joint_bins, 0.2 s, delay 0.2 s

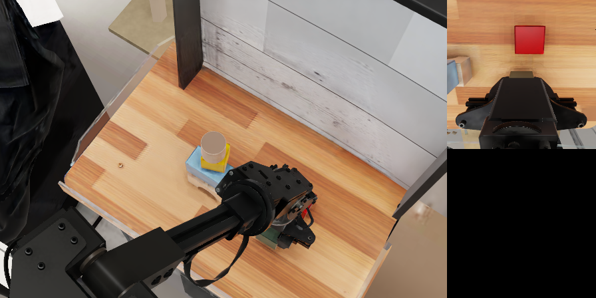R joints -13 13 34 1 43 -15, 266 -72 34, 1 -1 -100, -1 -100 1, 28. Camera 79 -120 773, 31 19 -93, 54 -84 0

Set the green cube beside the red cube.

128 128 128 128 128 128 80
